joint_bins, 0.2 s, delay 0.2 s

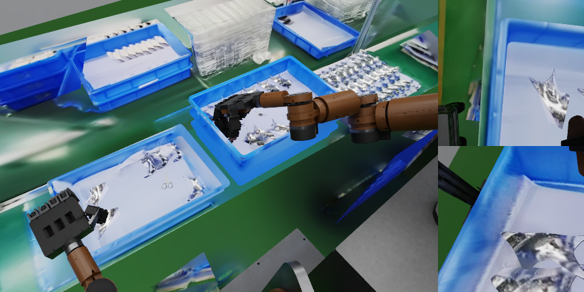R joints 146 -91 34 70 -4 -67 -100, 511 -77 192, -49 32 -81, -75 31 58, 42, tips -94 -75 148, -98 -117 148, -74 -132 142, -37 -90 42, -19 -109 35. L joints -64 -68 -103 102 -89 25 -127, 562 483 143, 21 -25 -95, 76 65 0, 80, tips -93 68 154, -124 150 154, -100 171 152, -37 91 42, -18 109 34. Camera -5 353 986, 50 -36 -79, -59 -81 0

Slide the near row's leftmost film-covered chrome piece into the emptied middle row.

128 128 128 128 128 128 128 71 128 128 128 128 128 128 128 128 128 128 128 128 128 128 128 128 128 128 128 128 128 128 134 128 128 128 128 128 128 128 128 128 128 128 128 128 128 128
